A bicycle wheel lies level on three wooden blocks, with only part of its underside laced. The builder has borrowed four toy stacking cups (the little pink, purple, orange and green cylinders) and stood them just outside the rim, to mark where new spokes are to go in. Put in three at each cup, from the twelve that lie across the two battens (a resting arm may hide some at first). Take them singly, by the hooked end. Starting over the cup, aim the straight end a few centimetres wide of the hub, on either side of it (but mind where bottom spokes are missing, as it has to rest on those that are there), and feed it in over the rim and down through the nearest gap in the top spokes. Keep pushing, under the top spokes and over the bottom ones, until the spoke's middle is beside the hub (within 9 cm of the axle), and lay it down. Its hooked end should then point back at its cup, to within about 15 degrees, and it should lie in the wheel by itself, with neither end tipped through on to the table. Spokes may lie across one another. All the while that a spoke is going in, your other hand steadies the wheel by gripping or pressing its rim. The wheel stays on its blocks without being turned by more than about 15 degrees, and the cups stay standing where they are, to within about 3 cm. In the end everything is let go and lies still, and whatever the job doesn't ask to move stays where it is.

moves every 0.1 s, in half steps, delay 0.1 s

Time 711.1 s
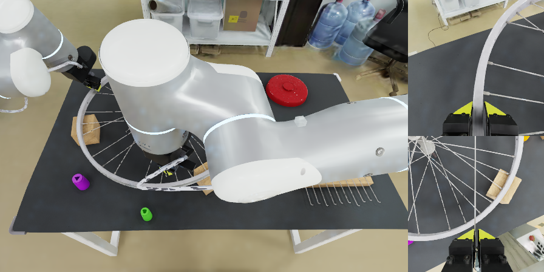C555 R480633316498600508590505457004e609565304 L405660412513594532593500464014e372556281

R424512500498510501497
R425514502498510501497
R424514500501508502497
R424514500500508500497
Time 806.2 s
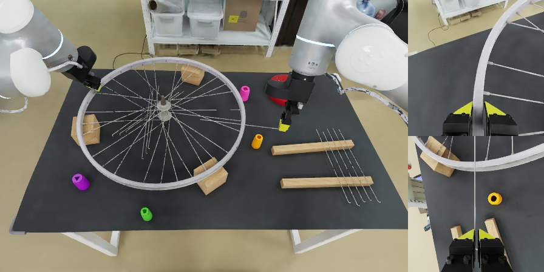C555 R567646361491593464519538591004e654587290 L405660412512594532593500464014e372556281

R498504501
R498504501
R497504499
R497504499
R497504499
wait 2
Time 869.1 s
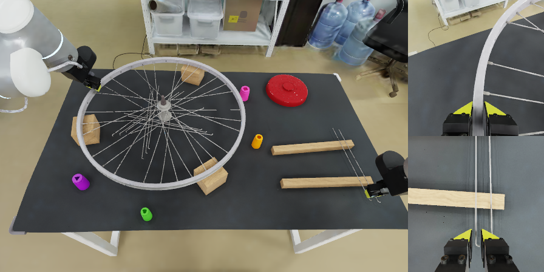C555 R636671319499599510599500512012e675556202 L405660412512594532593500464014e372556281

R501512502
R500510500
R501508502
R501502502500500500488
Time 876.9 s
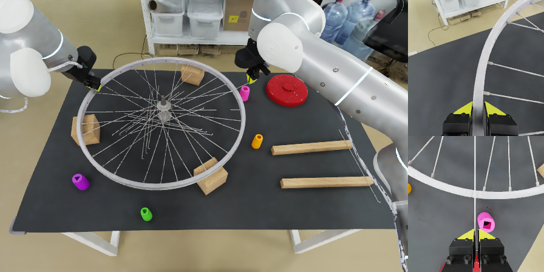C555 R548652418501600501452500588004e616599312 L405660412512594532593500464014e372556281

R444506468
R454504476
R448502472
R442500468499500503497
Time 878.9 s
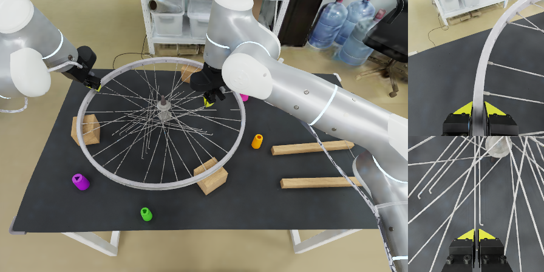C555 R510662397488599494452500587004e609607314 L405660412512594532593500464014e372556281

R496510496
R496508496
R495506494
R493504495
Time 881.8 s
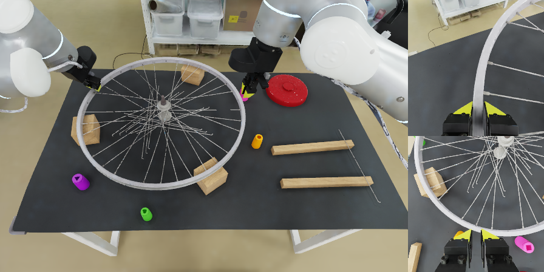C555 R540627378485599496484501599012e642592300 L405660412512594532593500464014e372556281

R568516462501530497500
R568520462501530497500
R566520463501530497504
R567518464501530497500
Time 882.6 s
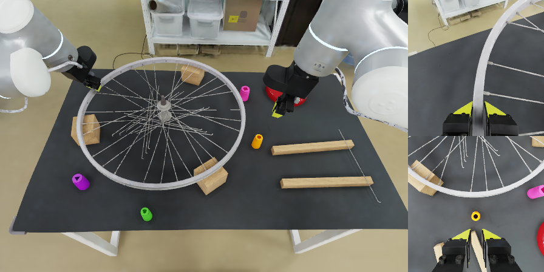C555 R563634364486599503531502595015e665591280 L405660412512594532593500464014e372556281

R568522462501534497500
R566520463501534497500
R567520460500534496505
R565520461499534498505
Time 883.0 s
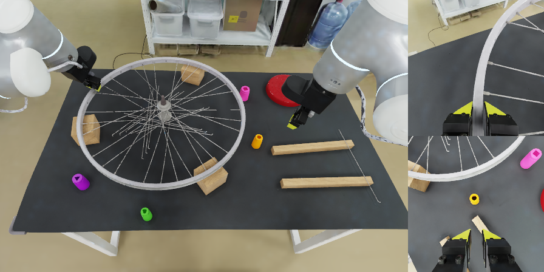C555 R574639357488599506554502584017e674589267 L405660412512594532593500464014e372556281

R565520461499534498500
R568522462500534496500
R567522460500532496500
R566522458498532496500
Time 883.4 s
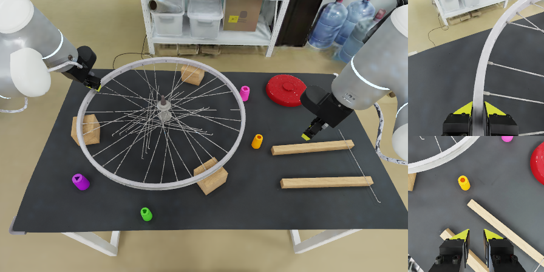C555 R586642350490599508573502568019e680585254 L405660412512594532593500464014e372556281

R567522460498532496500
R566520463501532497500
R567520460501530497500
R568522457498528496500
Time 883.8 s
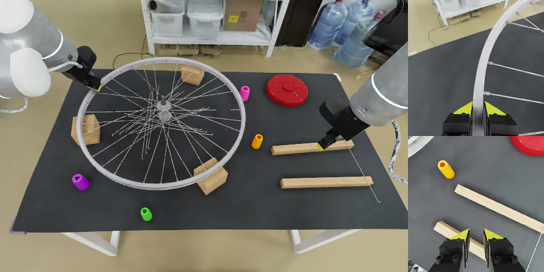C555 R597646344492599510587502550019e683580239 L405660412512594532593500464014e372556281

R566524458498528496505
R567522460498526496505
R566522458498524496500
R566522458498524496500e484444423
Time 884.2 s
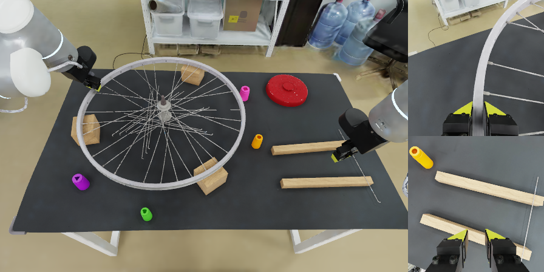C555 R609650337495599511594501533024e683572225 L405660412512594532593500464014e372556281

R565524456498522496500e479442426
R567524456498520496500
R567524456498516496500
R567524456496516497500
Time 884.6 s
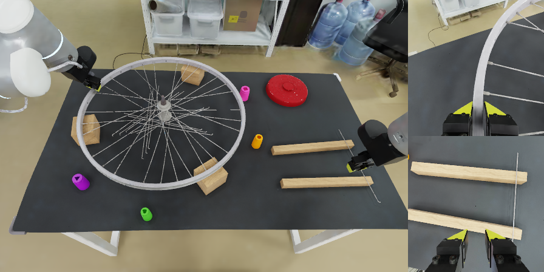C555 R621654330497599512598501521024e680564211 L405660412512594532593500464014e372556281

R565526455496512497500
R564526457498510496500
R539518470497506499500
R531518473
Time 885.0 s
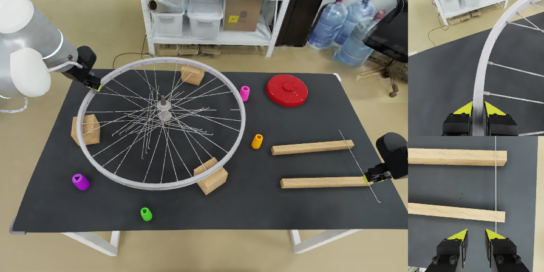C555 R632658323499599510599500514024e677559202 L405660412512594532593500464014e372556281

R531516478
R532518475
R521514483
R514510488
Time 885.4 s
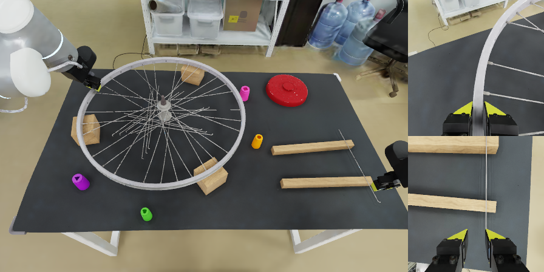C555 R638661319499599510599500514024e676560197 L405660412512594532593500464014e372556281

R513508489
R513508489
R511508490
R509508491
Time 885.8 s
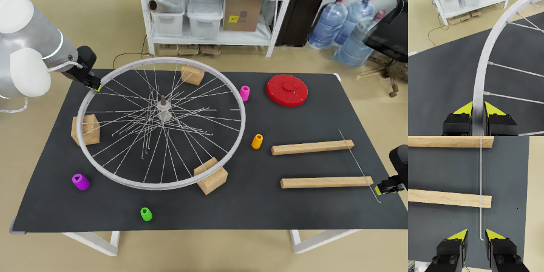C555 R640662318499599510599500514024e676561194 L405660412512594532593500464014e372556281

R507506492
R507506492
R506504495
R504504496
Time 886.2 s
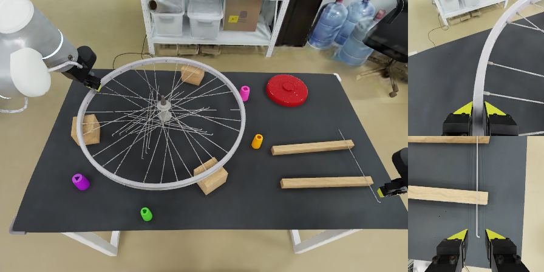C555 R642663316498599510599500514024e676561193 L405660412512594532593500464014e372556281

hold
hold
hold
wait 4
R500516504500502500487
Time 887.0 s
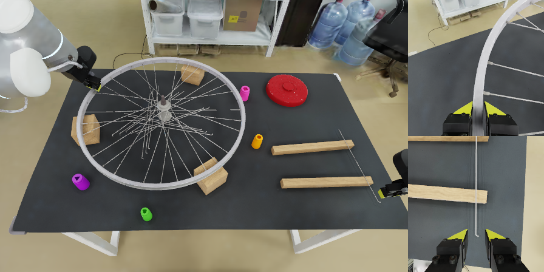C555 R642663316498599510599500514024e676562193 L405660412512594532593500464014e372556281

R499530507500502500487
R502534504497500499493
R503528501
R502522504
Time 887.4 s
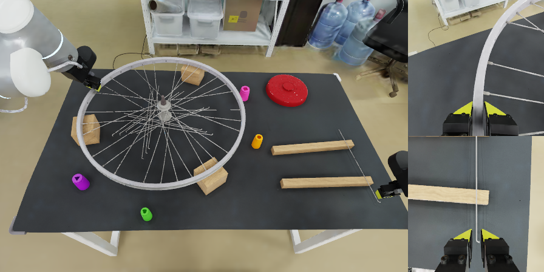C555 R642669317498599510599500514012e677563195 L405660412512594532593500464014e372556281

R501520502
R503516501
R502514499
R501512502
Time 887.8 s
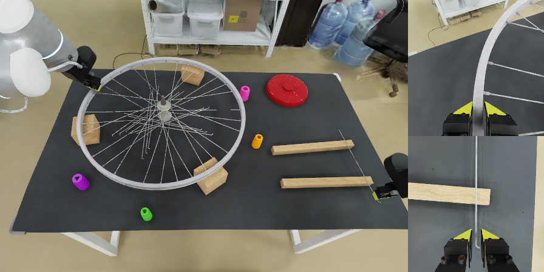C555 R642672317499599510599500514012e678565196 L405660412512594532593500464014e372556281

R500510500
R501508502
R501502502500502500488
R501496502500502500488
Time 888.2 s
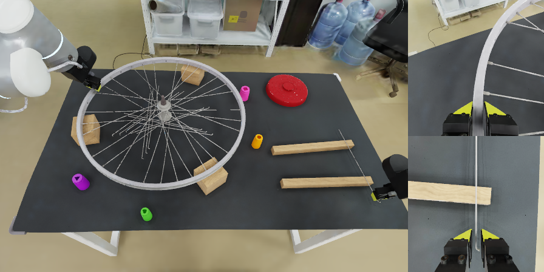C555 R642673317499600510599500514004e679565197 L405660412512594532593500464014e372556281

R501496502
hold
hold
hold
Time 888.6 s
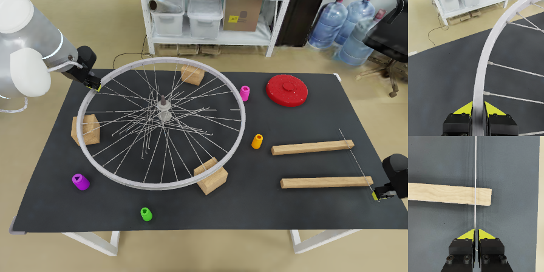C555 R642673318499599510599500513004e678565196 L405660412512594532593500464014e372556281

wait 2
R503486501
R502472499
R498454510
R492448515
R473432545504494498497
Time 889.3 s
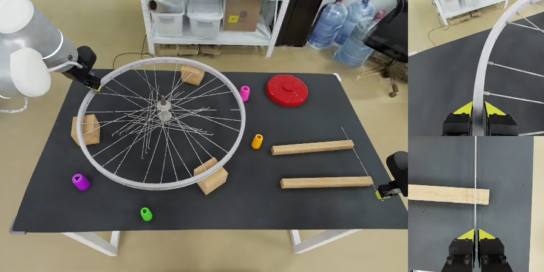C555 R642666318498600509599501513004e678562198 L405660412512594532593500464014e372556281

R456420569504492498497
R444410590505480497497
R442410594505470497497
R443416593505464497497
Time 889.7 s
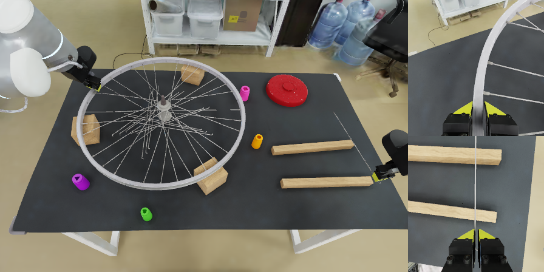C555 R633653330498600507597501524004e679562208 L405660412512594532593500464014e372556281

R442418591505460497497
R441430583504460500497
R442438578504460503497
R443460570504462503497
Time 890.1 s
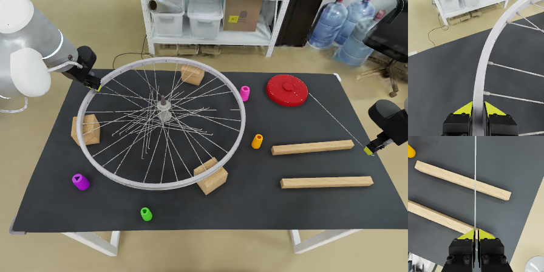C555 R624640343498600507586498551004e682569225 L405660412512594532593500464014e372556281

R446476571504462503497
R445494565501460502497
R445502565500462500497
R446504562498462501497
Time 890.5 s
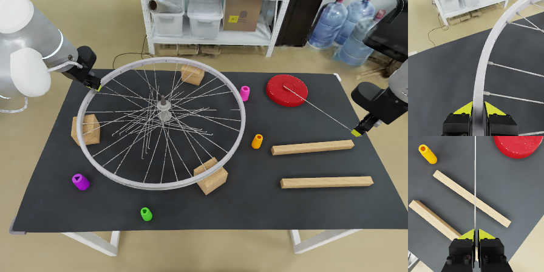C555 R616637356497600507569497572004e682578242 L405660412512594532593500464014e372556281

R447504560498462501497
R450504561501462502497
R448504557500462500497
R450506556498462501497
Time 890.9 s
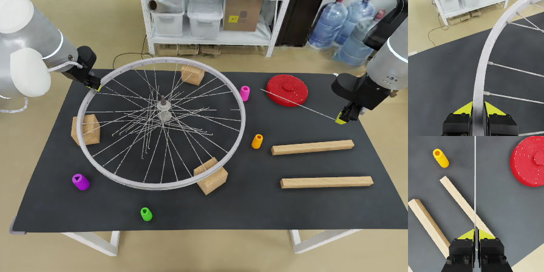C555 R608638366496600505546497589004e678584257 L405660412512594532593500464014e372556281

R448504557498462501497
R451504558498464501497
R449504559500462500497
R447506560500462500497
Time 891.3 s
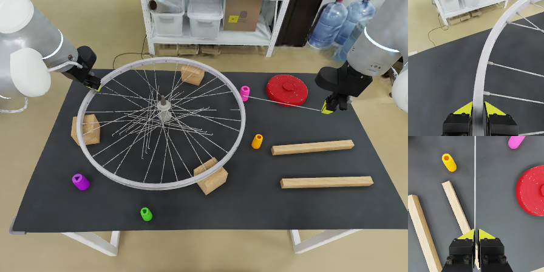C555 R600638377496600503519497598004e672589271 L405660412512594532593500464014e372556281

R446506558497462499497
R447506560497462499497
R446504562500464500497
R445506561500466500497
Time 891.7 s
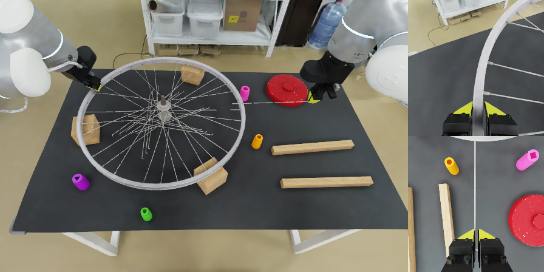C555 R592639388496600502491498600004e663592283 L405660412512594532593500464014e372556281

R447508560497468499497
R447508560497470499497
R445506561500472500497
R447506560500474500497
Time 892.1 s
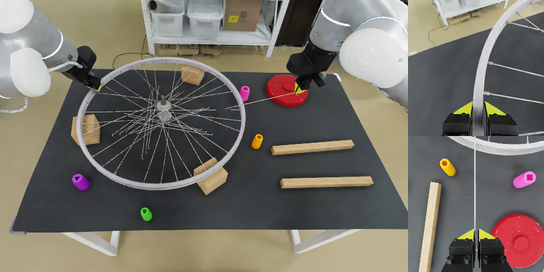C555 R584640400497600500468499595004e651594294 L405660412512594532593500464014e372556281

R446506558497476499497
R447506560497480499497
R445506561500482500497
R447512560500484500497
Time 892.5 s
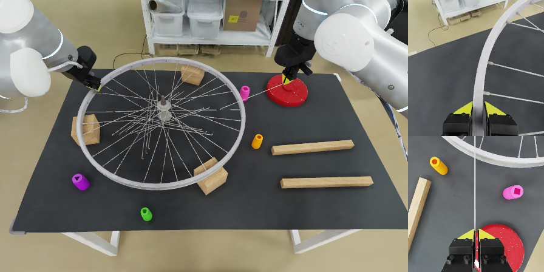C555 R576641411498600499453500588004e638595303 L405660412512594532593500464014e372556281

R449516554500488500497
R462512537
R468512529
R472512529500498500497
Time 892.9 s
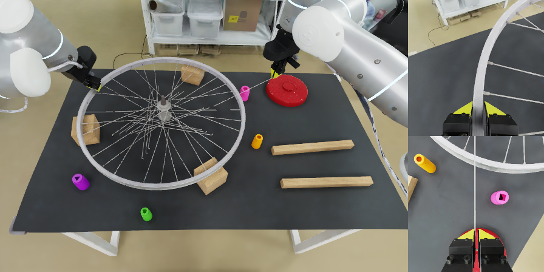C555 R569643420498600499448499586004e626595308 L405660412512594532593500464014e372556281

R473514527
R475514521
R481510516
R484508512
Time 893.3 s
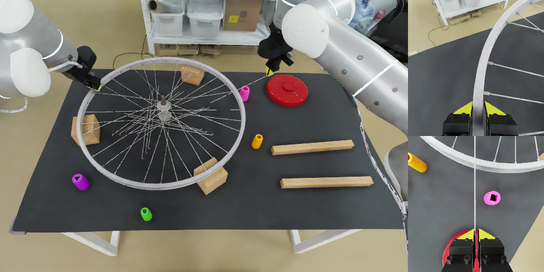C555 R566645424498600499448500585004e620596311 L405660412512594532593500464014e372556281

R486506512
R485506510
R485506510
R487506509
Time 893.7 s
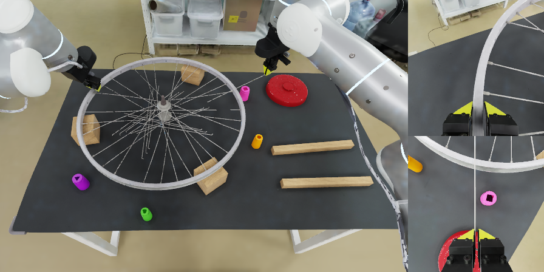C555 R565646426498600499448500585004e616596312 L405660412512594532593500464014e372556281

R487506509
R488504508
R491502504
R492502502
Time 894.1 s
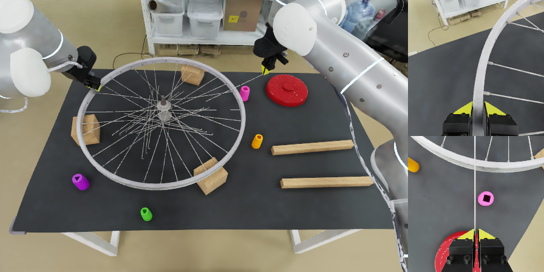C555 R564646427498600499448500585004e614597312 L405660412512594532593500464014e372556281

R494502501
R494502501
R496500500
hold
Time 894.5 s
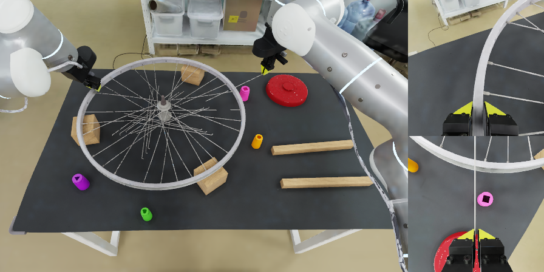C555 R563647427498600499448500585004e613597313 L405660412512594532593500464014e372556281

hold
hold
R488508495502498495497
R479518488503498492497
R470524479502498495497
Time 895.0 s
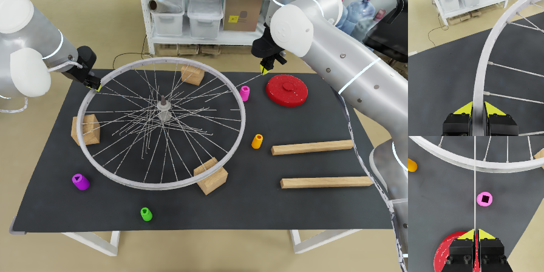C555 R561647427501600501447500585004e614597313 L405660412512594532593500464014e372556281

R471528478
R461522470
R448514463
R437508458
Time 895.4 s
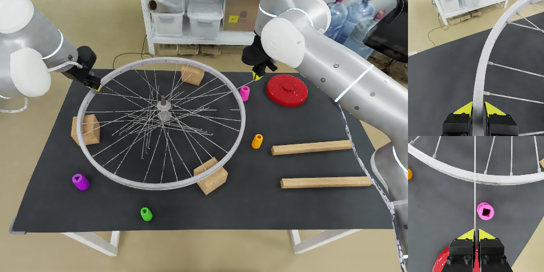C555 R553651422502600501448500585004e615599312 L405660412512594532593500464014e372556281

R454504471
R456506470499496503497
R446506464
R456504470
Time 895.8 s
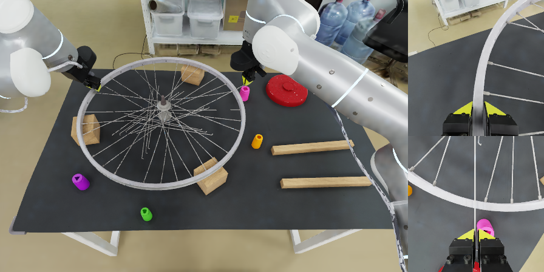C555 R543652416501600501448500585004e615599312 L405660412512594532593500464014e372556281

R454504469
R446502464499500503497
R454502471
R455508473497498504497
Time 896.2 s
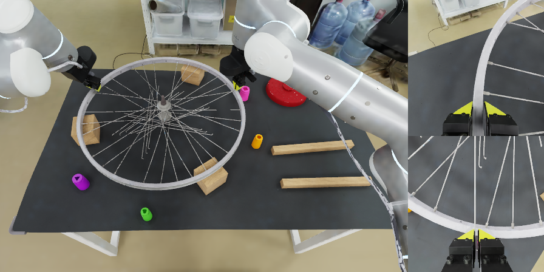C555 R535653410500600500447500585004e615600313 L405660412512594532593500464014e372556281

R452514470495500507497
R444520463495498507497
R443522461495498507497
R446522462495498507497
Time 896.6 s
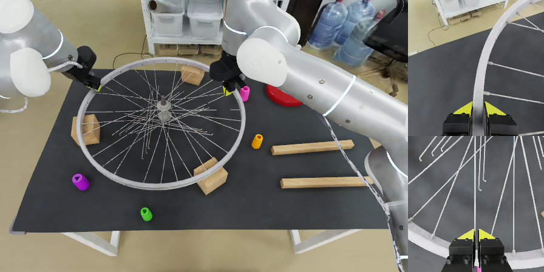C555 R525655404496600498447500585004e613602313 L405660412512594532593500464014e372556281

R455520469496500506497
R465516475
R477520480496498504497
R482522487494498505497
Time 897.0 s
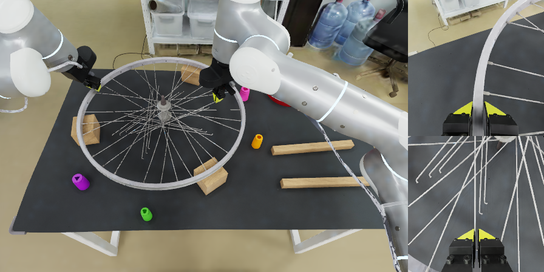C555 R517658399492600496446500584004e612604313 L405660412512594532593500464014e372556281

R489522492496500504497
R493518495496502506497
R495514494
R496512493
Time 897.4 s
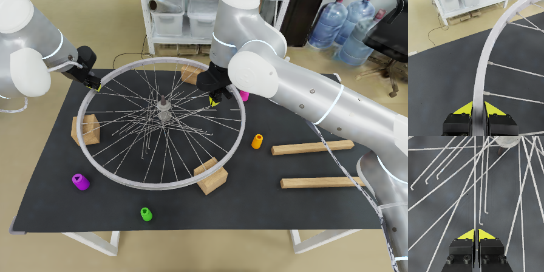C555 R515662398489599493447500585004e612607313 L405660412512594532593500464014e372556281

R496510493
R495508494
R493506495
R493506495
